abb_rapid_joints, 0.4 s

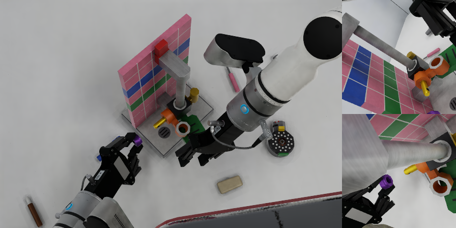R joints 50 95 -137 -64 98 61 24, 276 -16 126, -19 52 -83, 3 -84 -53, 36. L joints 8 -111 134 66 -3 24 46, 327 91 101, 76 -53 -37, -58 -31 -75, 22. Camera 100 55 831, 35 -6 -93, -16 -99 0
T_ROB_R: MoveAbsJ [50.0,95.3,-137.0,-64.0,97.9,60.5,24.5], vmax, fine, tool0;
T_ROB_R: g_MoveTo 36.4;
T_ROB_L: MoveAbsJ [7.8,-110.7,134.2,66.4,-3.2,24.4,45.8], vmax, fine, tool0;
T_ROB_L: g_MoveTo 21.8;

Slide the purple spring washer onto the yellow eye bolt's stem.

T_ROB_R: g_MoveTo 37.3;
T_ROB_L: MoveAbsJ [6.5,-112.0,134.5,63.9,-4.2,26.5,44.4], vmax, fine, tool0;
T_ROB_L: g_MoveTo 0.0;
